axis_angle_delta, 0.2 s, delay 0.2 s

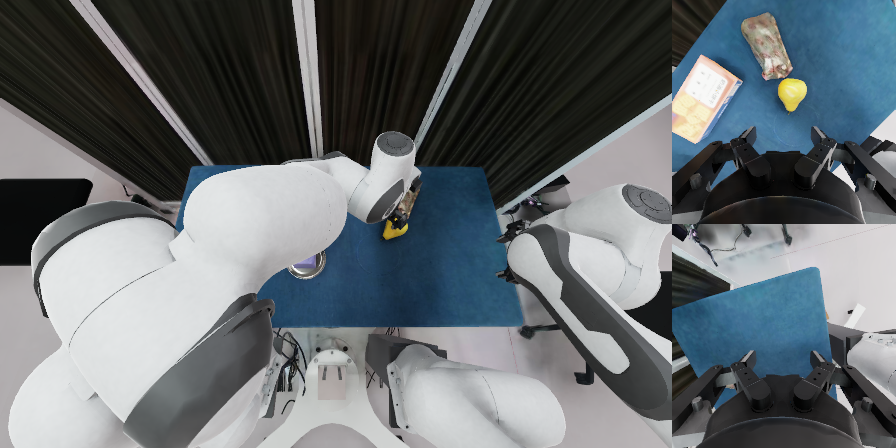R 304 -407 236, 0 1 -100, -98 17 0, 85. L 427 -116 164, -3 -11 -99, -69 -72 10, 85. Camera 118 15 875, 36 1 -93, 7 -100 1

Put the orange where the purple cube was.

right position: 0.0 -2.1 0.2; rotation: -0.97 0.11 0.20 0.3; gripper: 8.5
left position: 1.4 -4.6 -1.4; rotation: 0.75 0.45 0.49 8.5; gripper: 8.5
